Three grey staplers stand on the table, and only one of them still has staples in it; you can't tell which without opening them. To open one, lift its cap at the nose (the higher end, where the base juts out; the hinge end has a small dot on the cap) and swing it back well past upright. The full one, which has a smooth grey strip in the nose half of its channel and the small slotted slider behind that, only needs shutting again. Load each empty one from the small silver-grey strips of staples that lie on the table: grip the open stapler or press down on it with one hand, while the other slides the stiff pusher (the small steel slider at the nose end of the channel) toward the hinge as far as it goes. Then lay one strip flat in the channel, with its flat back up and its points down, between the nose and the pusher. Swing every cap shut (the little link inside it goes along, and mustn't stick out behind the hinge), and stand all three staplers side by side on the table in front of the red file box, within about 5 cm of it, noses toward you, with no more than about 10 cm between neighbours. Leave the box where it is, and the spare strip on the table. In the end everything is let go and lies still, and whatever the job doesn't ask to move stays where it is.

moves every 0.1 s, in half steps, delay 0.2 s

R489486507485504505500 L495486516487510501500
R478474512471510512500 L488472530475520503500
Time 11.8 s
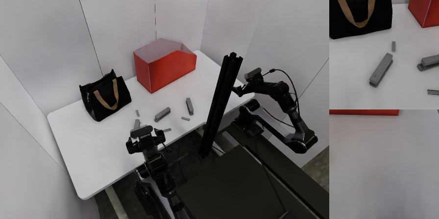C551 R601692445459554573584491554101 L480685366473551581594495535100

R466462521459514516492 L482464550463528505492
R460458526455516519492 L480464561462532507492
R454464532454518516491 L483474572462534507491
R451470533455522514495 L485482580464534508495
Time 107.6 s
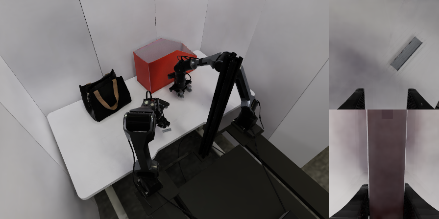C551 R529744477504600503589495546027 L497731409513597519584500446035

R478492550509474515490
R478496543509482515490
R476498537510492514490
R473498531510496514490
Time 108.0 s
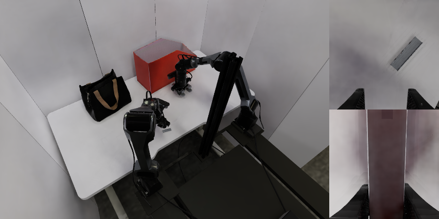C551 R531745481503600502582496557027 L497731409513597519584500446035

R476494527510498514490
R477494525510498514490
R478500524510500511490
R480502520508500510490
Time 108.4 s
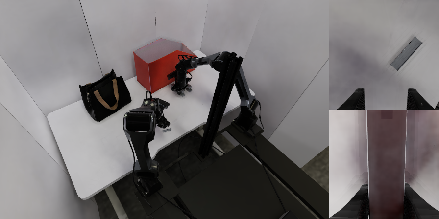C551 R530748484501600503580498561027 L497731409513597519584500446035

R484504518508500510490
R484506518506500509490
R485504516506500509519
R489502514505500508519
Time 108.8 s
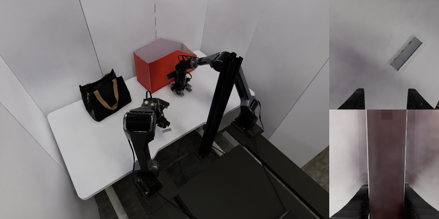C551 R529748484499600504579498561027 L497731409513597519584500446035

R489502514506500506515
R488496516506500509500
R488494516506500509500
R487494513506502509500
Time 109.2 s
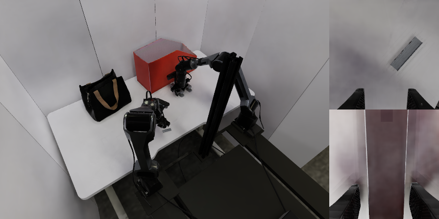C551 R529750484499600504579498561044 L497731409513597519584500446035

R490494512506500506500
R492496509
R497496505
R498496503
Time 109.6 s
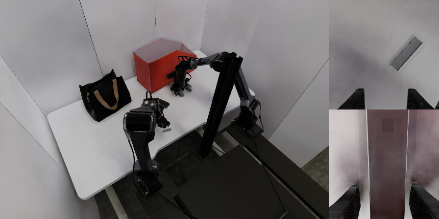C551 R528750486497600505579499561044 L497731409513597519584500446035

hold
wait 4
R500468500 L472502499493490500509
R500440500 L442504499487478501509
R502416489500494500500 L426504498482472503510
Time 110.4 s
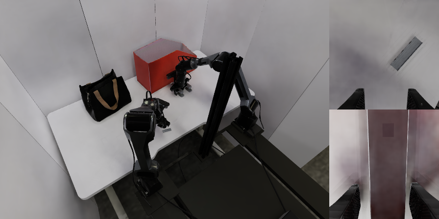C551 R527749486496600506579500561044 L496731409512597519584500446037

R502406478501488498500 L424504497481472504506
R502414471501482498500 L429504495482474505500
R504438446501476498500 L429504495481474507506
R505460425502470497500 L428504494481474507505
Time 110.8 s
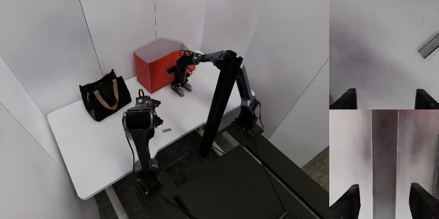C551 R528738486495600507578499562044 L485732409509599514591497460049

R507476410500468496500 L428504494481472507500
R511486405502466494500 L428502494483472508506
R511486408503464495500 L428502494483472508506
R509486411504464498500 L428502494483472508500
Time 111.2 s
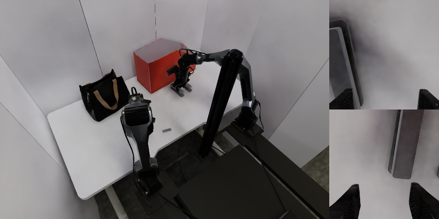C551 R529731474496600507568498573044 L474733409504600506597497474055

R506486412506466499500 L449502494489482507500
R505486413506466499500 L473500495492490505500
R505488413506466499500 L489500498
R506488412504466498500 L496498500
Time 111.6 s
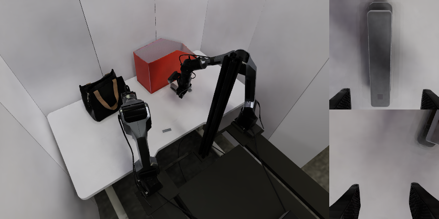C551 R531729462497600507556496583044 L464733409501600500599499487059

R506488412504466498500 L496498500
R508488413504466498500 L497498498
R511486412504466498505
R512488410504466498505
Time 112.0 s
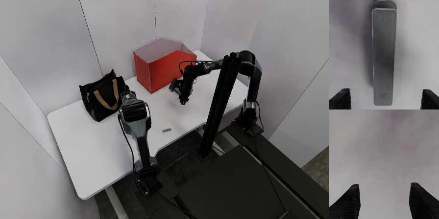C551 R532726446496600509538494592044 L464733409500600499599500489059

R514488411504466498500
R514488411505466496500
R515488413505468496500
R514490419503470495500
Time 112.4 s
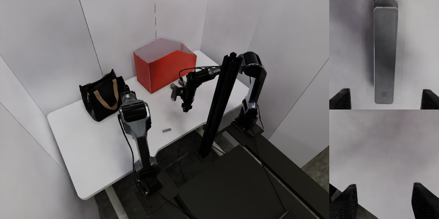C551 R533724433494599509522492597049 L463733408500600498599500489059

R516494441503480495500
R516494453503484495500
R515494457503486495500
R514494459503486495500
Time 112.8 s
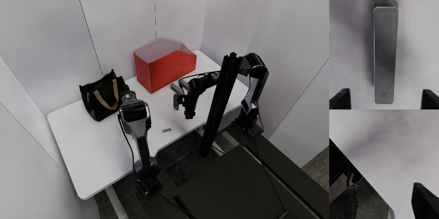C551 R533723420493599510504490599049 L463733408500600498599500489059

R513496465503488495500
R510494473503490495500
R508494477502492497500
R506494480502492497500
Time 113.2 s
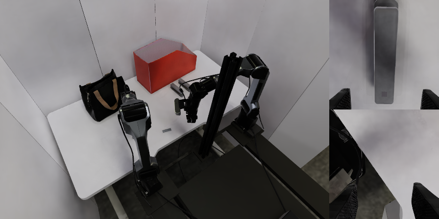C551 R535722414493599510497489599049 L463733408500600498599500489059

R503494481503492499500
R503492481503494499500
R503492481503494499500
R501494487504450493500
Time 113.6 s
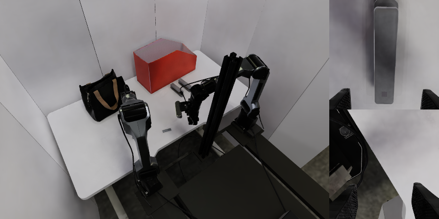C551 R536722411494599511493489599049 L463733408500600498599500489059

R500494493508404488500
R500494496512368484500
R500494496513356483500
R499494497512354481500
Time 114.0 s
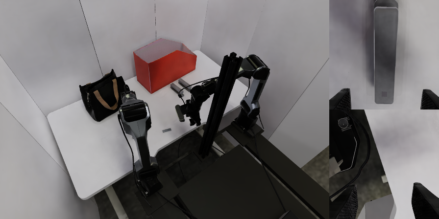C551 R536722409494599511463487592049 L463733408500600498599500489059

R499496497512352481500
R499496497512352481500
R502498497512354481500
R500498496512354481500
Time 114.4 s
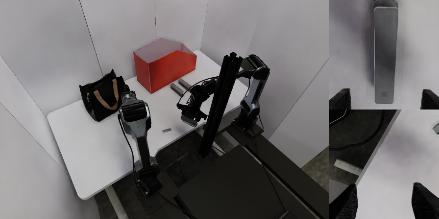C551 R536721409494599511407490536049 L463733408500600498599500489059

R500498496512354481500
R499498494506400487500
R499498494503446492500
R500500493499482497500
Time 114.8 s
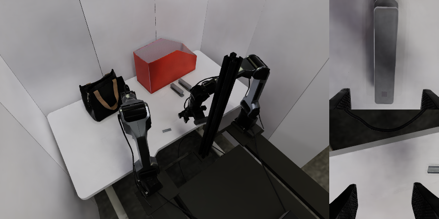C551 R536721409494599512406498466049 L463733408500600498599500489059

R500500493
R500500493
R500500493
R500500496
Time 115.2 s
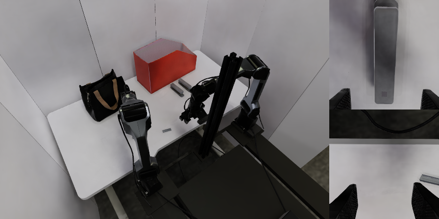C551 R535721409494599512416501446049 L463733408500600498599500489059

hold
hold
hold
hold
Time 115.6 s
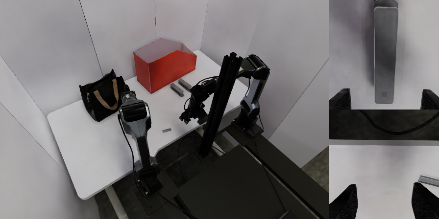C551 R535721408493599512417501445049 L463733408500600498599500489059

hold
L500518514
L501534529
L502550534500502500494
L503552533503502499494
L503546528
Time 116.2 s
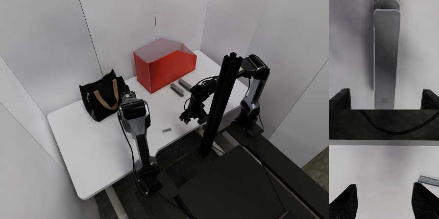C551 R535721408493599511417501445049 L463735409500600496599499489059

L502532523
L503526518
L503522514
L502522511
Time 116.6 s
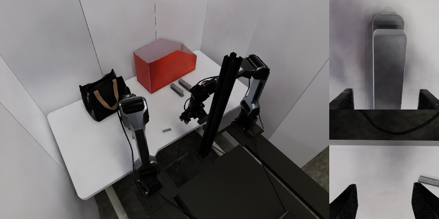C551 R535721408494599511417501445049 L463744412501600495599499489054

L505520508
L504522505
L504522500
L504520500
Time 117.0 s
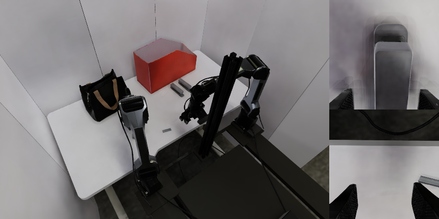C551 R535721408494599511416501445049 L463747414500600496599499489054

L504516500
L504512500
L504508500502502501486
L504506500502502501486
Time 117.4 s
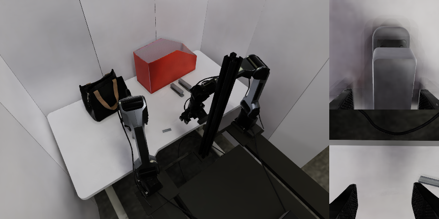C551 R535721408494599511416501445049 L463749414500600496599499489054

L504504500502502501493
L506504499
L506504499
L506504499
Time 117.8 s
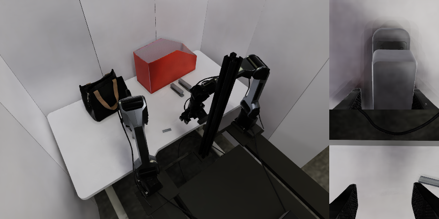C551 R535721408494599511416501445049 L463750414500600497599499488041

L504504498500500500460
L503504499500500500460
L504504498498500499474
L504502498498500499475
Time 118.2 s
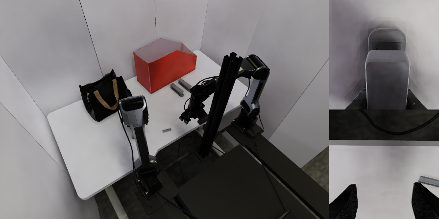C551 R535721408494599511416501445049 L463750414499600498599500488026

L502502497498500499475
L504502498
L501502498
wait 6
L504472500
L508442503500498500490
L529438521501486498490
L546438543504476500490
L557446563508468503490
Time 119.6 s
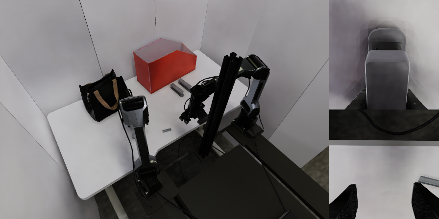C551 R535721408494599511416501445049 L465748413500600495599499488026

L562456566508466503490
L564470564506464502490
L563478561505464503490
L542480546505474503490
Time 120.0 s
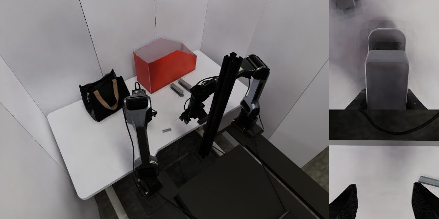C551 R535721408494599511416501445049 L475743421500600495600500503026

L541478547505474503490
L547476553505472503490
L557476563505468503490
L543476548506476502490
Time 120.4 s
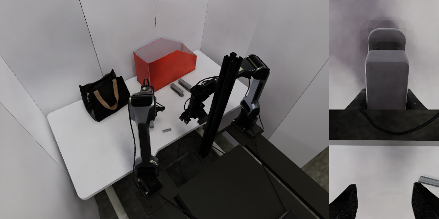C551 R535721408494599511416501445049 L485744428501600495598500518026

L541476547506476502490
L545476552505472503490
L554474560507470504490
L560474562507468504490
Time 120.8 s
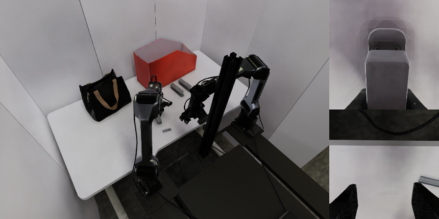C551 R535721408494599511416501445049 L494744434501600494595501532026

L553472558508470503490
L536472544506478502490
L526478538506480502490
L520484536506482502490
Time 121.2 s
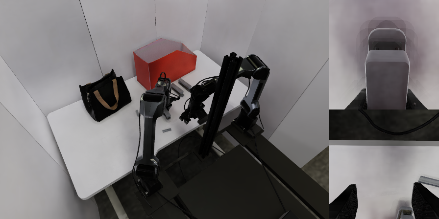C551 R535721408494599511416501445049 L504745442500600494589502546026

L517486532506484502490
L511490528508490503490
L503490521508494503490
L499490521508498503490
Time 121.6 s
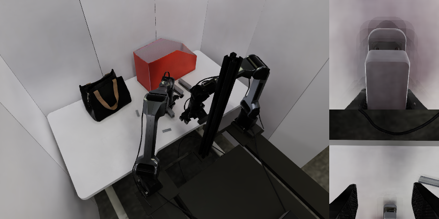C551 R535721408494599511416501445049 L509747445500600494584503554026

L495484523509498501490
L494482525511498502490
L493488522509498501490
L494492520509498501490
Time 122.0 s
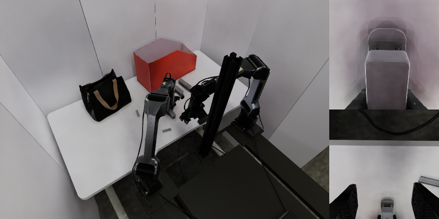C551 R535721408494599511416501445049 L510750445499600492584505555026

L494494520509500501490
L494498520509500501490
L493496519509500501518
L493496519509500501519
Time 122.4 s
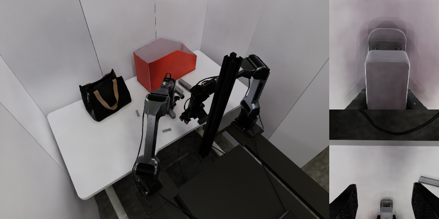C551 R535721408494599511416501445049 L510750446500600493583504555026

L492494516506500502515
L491492514506500502500
L491492514506500502500
L491492514506500502500
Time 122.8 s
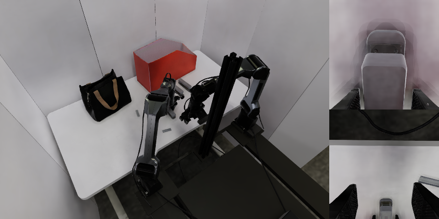C551 R535721408494599511416501445049 L510750446500600494583503555043

L492492512
L492494512
L494494510
L495494504
L497494501
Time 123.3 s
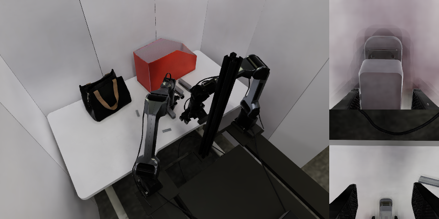C551 R535721408494599511416501445049 L510750447499600496584503555043

L499494502
L500494500
L500494500
L500496500
L500496500
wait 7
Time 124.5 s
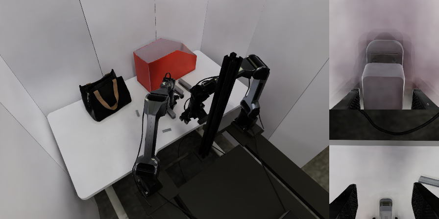C551 R535721408494599511416501445049 L509750448499600497583503555043

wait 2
R517500522497512501500 L500476500
R534500548494524501500 L500450500
R548500566492534505500 L500434500503504499500
R551498573490538508500 L500428500506508499500
R541498559490534508500 L500442500508510498500
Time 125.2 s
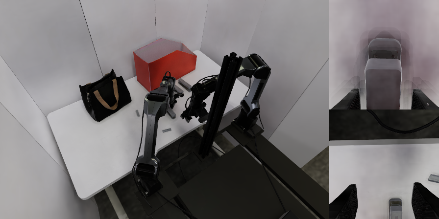C551 R538721411495599511415502448049 L509747448499600497583502555043

R538498560490534508500 L498458503507518500510
R540498563490534508500 L495470508507526500510
R536498559492530509500 L493482507504528500505
R534498562492530509500 L487492513501532503507
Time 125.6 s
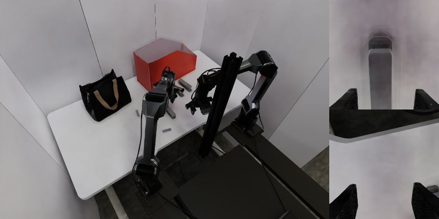C551 R546721422497600508406500466049 L509736450500600503585498553047

R532498570492532509500 L484500521501532503507
R526498564493530507500 L485504519498530503500
R520498569493530507500 L490512508497558505500
R514498575491532506500 L496514500496586507500
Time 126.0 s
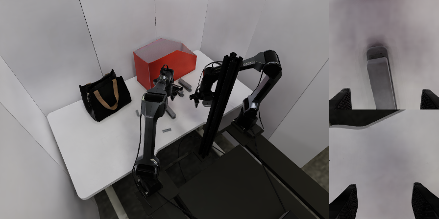C551 R553721434496600503401496487049 L507733453501600506593497538059

R510498570493528507500 L500512496497590508500
R499498573494530506500 L502510497497598508500
R490500579492532505500 L502510497496604510500
R486500574492530505500 L502510497497598508500
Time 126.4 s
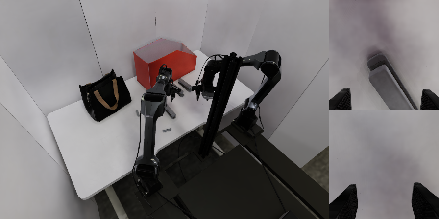C551 R556721446494600500400494504049 L506733454501600506600500498059

R481500575492530505500 L500510496497600508500
R478500576492532502500 L500512496499606509500
R478500569492530502500 L500510496499596509500
R475500569490532501500 L500510496497600508500
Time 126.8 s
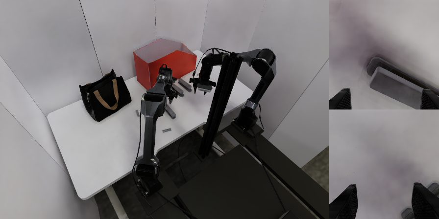C551 R554721458491600497403492522049 L506733454500600506585503447059

R474498567490532501500 L500512496497598508500
R474498564491532499500 L500512496497596508500
R483500541493522500500 L499512497498566506500
R487500532494520498500 L501510498497554505500
